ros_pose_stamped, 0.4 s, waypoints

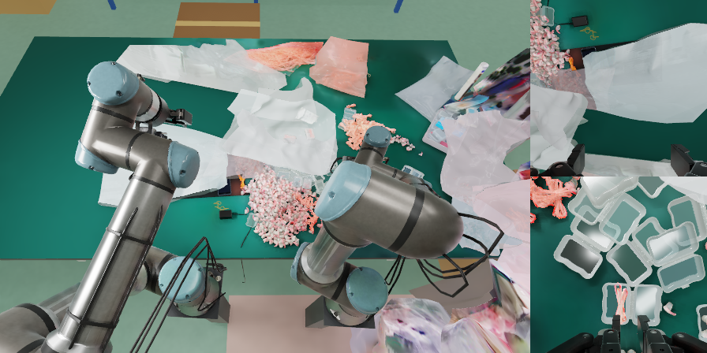R 404 -324 50, -3 -13 -99, 98 -19 -1, 21. L 373 313 420, 45 0 -89, 0 100 0, 87. Camera -154 31 1078, 49 1 -87, 5 -100 2
right_pose: {position: {x: 0.4038, y: -0.3245, z: 0.0500}, orientation: {x: 0.769, y: 0.635, z: -0.054, w: 0.039}}
right_gripper: {position: 0.0212}
left_pose: {position: {x: 0.3732, y: 0.3132, z: 0.4203}, orientation: {x: -0.002, y: 0.972, z: 0.000, w: 0.233}}
left_gripper: {position: 0.0873}

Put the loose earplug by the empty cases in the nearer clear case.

right_pose: {position: {x: 0.4157, y: -0.3821, z: 0.0468}, orientation: {x: 0.731, y: 0.682, z: 0.000, w: -0.001}}
right_gripper: {position: 0.0211}
left_gripper: {position: 0.0874}
